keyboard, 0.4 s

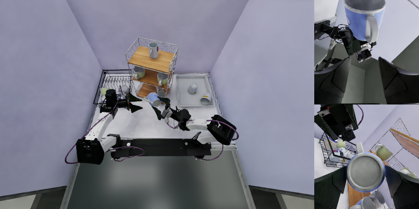R -13 682 405, -87 -34 36, 49 -68 55, 79. L -117 667 389, 95 18 25, 5 -89 46, 56. Camera 956, -1 87 50, 100 1 0

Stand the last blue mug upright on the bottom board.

R> a1 f1 w1 x41 L> d5 f2 w1 k1 e1 j2
